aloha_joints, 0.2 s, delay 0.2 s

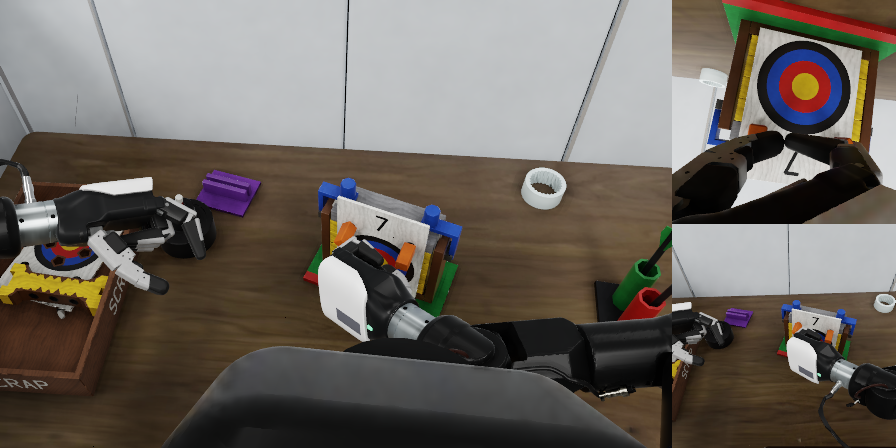R joints -60 -29 82 -30 -96 -2 53, 446 -23 139, 83 -29 -48, 24 96 -17, 1, tips -5 133 175, -4 152 172, -14 122 115, -33 124 111, -52 128 109. L joints -20 49 -9 6 -28 4 -61, 383 214 226, -55 -74 -39, 81 -59 -1, 44, tips 10 110 183, 8 173 178, 17 123 114, 36 124 110, 55 128 108. Camera -3 21 815, 61 2 -79, 4 -100 0
[-0.353, 0.857, -0.155, 0.096, -0.482, 0.063, -1.061, 0.42, 0.010, 0.110, 0.183, 0.008, 0.173, 0.178, 0.017, 0.123, 0.114, 0.036, 0.124, 0.110, 0.055, 0.128, 0.108, -1.040, -0.501, 1.434, -0.530, -1.683, -0.039, 0.924, 0.01, -0.005, 0.133, 0.175, -0.004, 0.152, 0.172, -0.014, 0.122, 0.115, -0.033, 0.124, 0.111, -0.052, 0.128, 0.109]

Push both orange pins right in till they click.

[-0.353, 0.857, -0.155, 0.096, -0.482, 0.063, -1.061, 0.48, 0.010, 0.111, 0.183, 0.008, 0.172, 0.178, 0.017, 0.123, 0.114, 0.036, 0.124, 0.110, 0.055, 0.128, 0.108, -1.020, -0.540, 1.452, -0.575, -1.714, -0.041, 0.924, 0.02, -0.005, 0.133, 0.175, -0.004, 0.152, 0.172, -0.014, 0.122, 0.115, -0.033, 0.124, 0.111, -0.052, 0.128, 0.109]
